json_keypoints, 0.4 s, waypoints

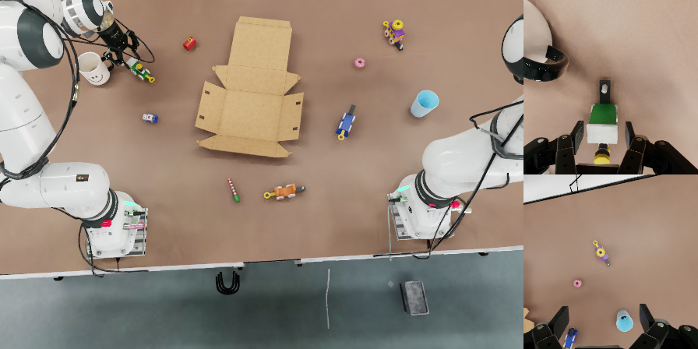R 587 -575 483, 7 -4 -100, -18 -98 2, 88. L 585 488 57, -16 -20 -97, 76 -65 1, 56. Camera -255 16 1139, 31 0 -95, -6 -100 -1
{"right": {"points": [579.4, -570.3, 603.1, 597.4, -521.3, 482.2, 577.4, -627.8, 484.6]}, "left": {"points": [605.0, 511.4, 172.7, 614.4, 462.9, 56.8, 556.6, 512.7, 56.5]}}

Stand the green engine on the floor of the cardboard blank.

{"right": {"points": [579.4, -570.3, 603.1, 597.5, -521.0, 482.2, 577.4, -628.1, 484.7]}, "left": {"points": [604.2, 513.2, 176.2, 613.5, 465.4, 60.2, 556.1, 514.5, 60.0]}}
